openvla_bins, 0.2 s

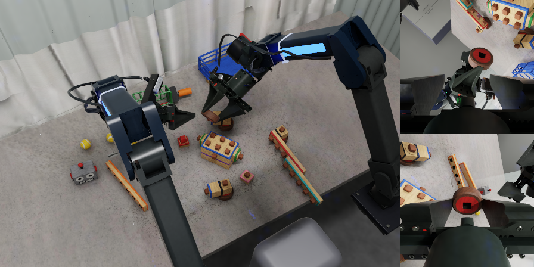R 31 -52 1074, -68 70 19, -64 -46 -61, 51. L -38 -46 1008, 89 -5 46, -46 -10 88, 67. Camera 1037, -1 -59 -81

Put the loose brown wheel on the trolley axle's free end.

124 126 118 112 132 131 31 130 127 129 131 128 127 207
